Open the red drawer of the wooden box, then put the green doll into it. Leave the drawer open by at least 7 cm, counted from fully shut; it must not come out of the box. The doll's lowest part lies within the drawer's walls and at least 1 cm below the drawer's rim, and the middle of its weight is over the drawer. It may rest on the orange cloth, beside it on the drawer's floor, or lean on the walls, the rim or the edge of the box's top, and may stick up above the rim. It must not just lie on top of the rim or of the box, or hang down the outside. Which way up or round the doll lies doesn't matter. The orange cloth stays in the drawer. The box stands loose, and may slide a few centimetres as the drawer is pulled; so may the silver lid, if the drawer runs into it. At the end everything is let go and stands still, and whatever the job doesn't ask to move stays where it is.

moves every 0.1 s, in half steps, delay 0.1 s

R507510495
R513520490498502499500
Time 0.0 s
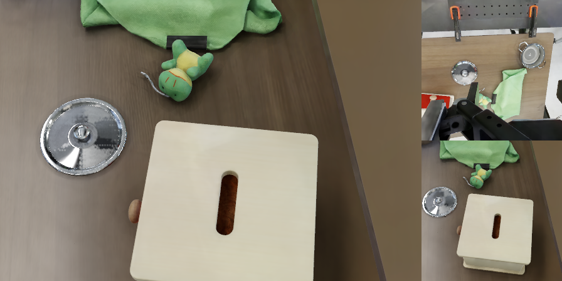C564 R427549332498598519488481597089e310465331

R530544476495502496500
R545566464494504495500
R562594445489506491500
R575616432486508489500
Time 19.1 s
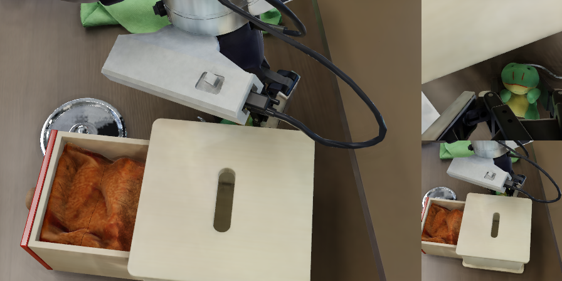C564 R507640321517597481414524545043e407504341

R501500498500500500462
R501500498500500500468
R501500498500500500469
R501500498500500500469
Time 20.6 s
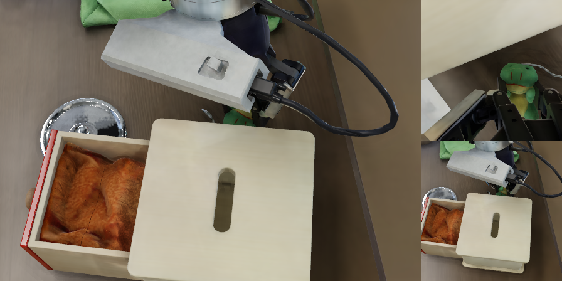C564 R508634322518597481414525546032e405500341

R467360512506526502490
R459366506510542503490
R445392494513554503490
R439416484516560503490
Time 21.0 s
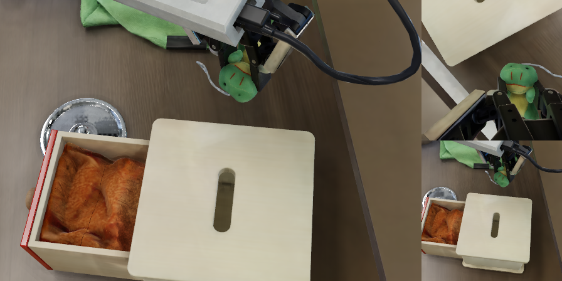C564 R506613322514597481421523557032e397489341

R427446466519568502490
R418466455520574504490
R411488441523580503490
R406502434524586502490
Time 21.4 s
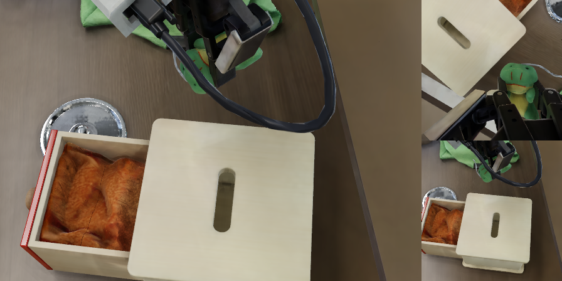C564 R497604316507599485445517582032e389481339

R400512427524590502490
R395516420524590502490
R400514424522576502490
R407510430517562501490
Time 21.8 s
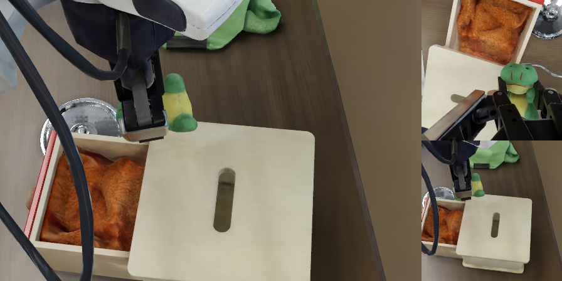C564 R482606304500600494485506599032e385478335

R429506451511540499490
R448502466507522498490
R473498486505510497490
R491498498504506495490
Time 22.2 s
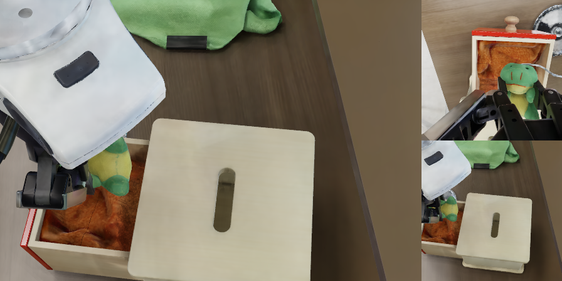C564 R471608295497600499505502600032e381475332

R502498501502504494490
R506498502502502494490
R507498501502502494490
R508498499502502494490
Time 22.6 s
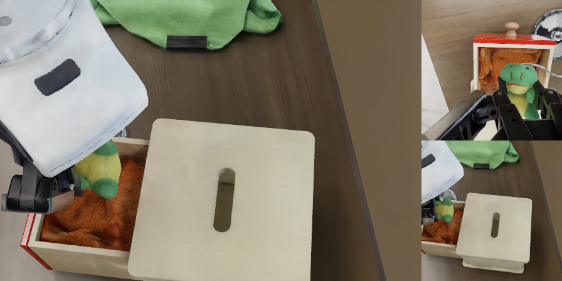C564 R469608295497600499506501600032e380475331

R508498499
R506498499
hold
hold
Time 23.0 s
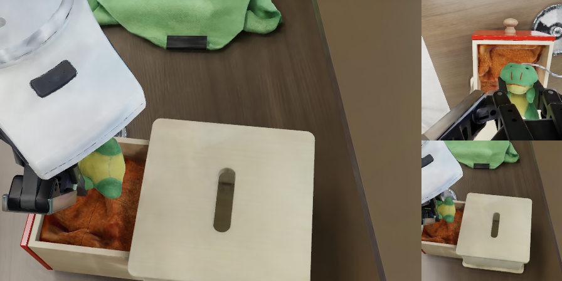C564 R470607295499600500508500600032e380475331

hold
hold
hold
R498516499500502500490
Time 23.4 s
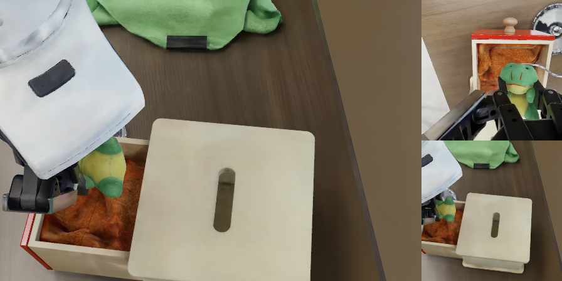C564 R471607295500600500508500600032e380474331

R498532496
R495552493500510500490
R498568490499514502490
R499572489499514502490
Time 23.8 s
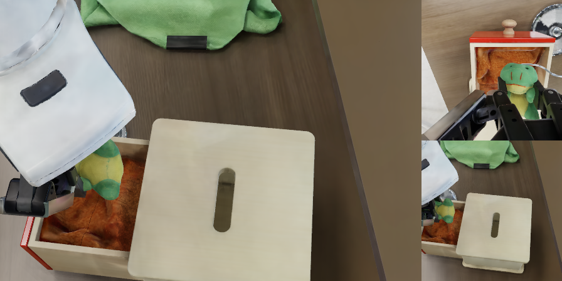C564 R469610295501600501510499599032e381475331

R503568487497512503490
R506550489496508502490
R509532492496506502490
R511518496497506500520
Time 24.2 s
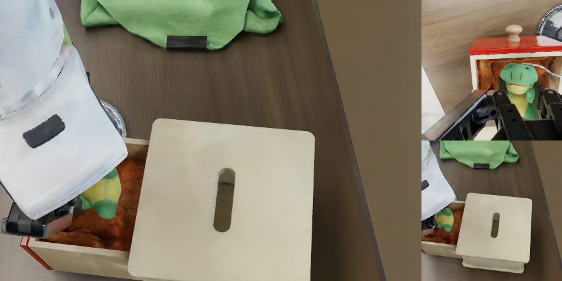C564 R468617294500600501514499599032e384478331

R511512496499506502520
R511510496499506502520
R511510496499504502512
R511510496
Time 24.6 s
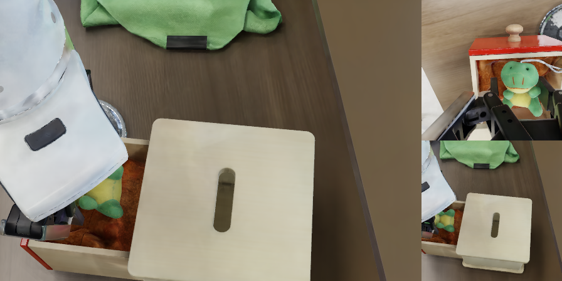C564 R468618294501600501514499599048e385478331

R508508496
R508494496
R504476498
R501440498499500502513
